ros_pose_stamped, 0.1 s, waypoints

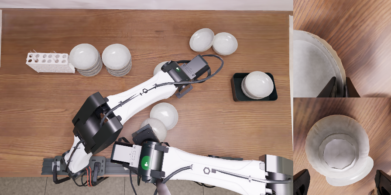R 101 -19 118, 37 -2 -93, 78 55 30, 70. L 323 -127 96, 35 -13 -93, -75 -64 -19, 11. Camera 59 -4 785, 28 -1 -96, 1 -100 1
right_pose: {position: {x: 0.1011, y: -0.0187, z: 0.1183}, orientation: {x: 0.468, y: 0.863, z: 0.080, w: 0.171}}
right_gripper: {position: 0.0704}
left_pose: {position: {x: 0.3229, y: -0.1271, z: 0.0956}, orientation: {x: -0.885, y: 0.426, z: -0.189, w: 0.017}}
left_gripper: {position: 0.0110}

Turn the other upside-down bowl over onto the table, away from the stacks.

right_pose: {position: {x: 0.0986, y: -0.0175, z: 0.1165}, orientation: {x: 0.510, y: 0.839, z: 0.100, w: 0.163}}
right_gripper: {position: 0.0713}
left_pose: {position: {x: 0.3245, y: -0.1193, z: 0.0819}, orientation: {x: -0.867, y: 0.455, z: -0.196, w: 0.054}}
left_gripper: {position: 0.0000}
